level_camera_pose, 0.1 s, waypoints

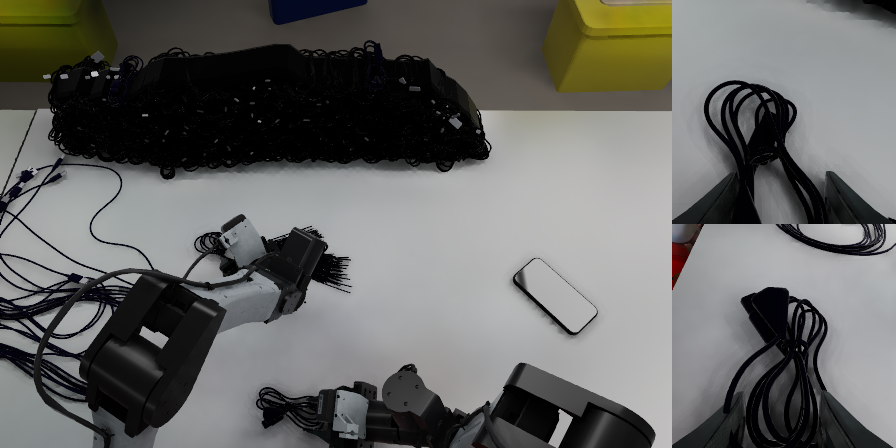R -31 834 156, -91 39 14, 10 -14 99, 40. L -180 837 434, -59 50 64, 74 1 67, 46. Camera 850, 0 86 51, 100 0 0
R492708289409539514510486599040 L455709358441550564574501567046

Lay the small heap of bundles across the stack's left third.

R492709288409540513508487599017 L455710358442551563574502567023
